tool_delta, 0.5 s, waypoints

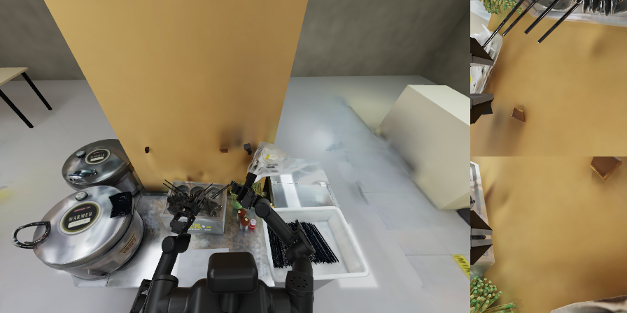R 17 954 705, -39 45 81, 82 57 8, 5. L -164 934 607, 43 0 90, -27 -95 13, 31. Camera 1317, 2 71 70, 100 -3 0

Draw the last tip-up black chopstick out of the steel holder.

R586463398515514501495 L489499491491481497501
